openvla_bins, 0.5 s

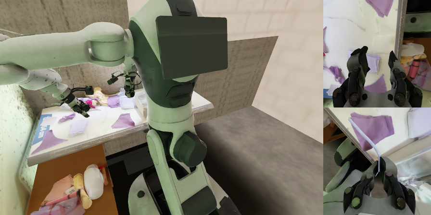R -204 -68 946, -17 84 51, 15 -49 86, 2. L -423 32 854, 40 63 67, 46 50 -74, 42. Camera 629, 0 -84 -55

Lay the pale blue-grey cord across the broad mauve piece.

116 170 141 125 128 121 0 132 132 127 125 135 135 85
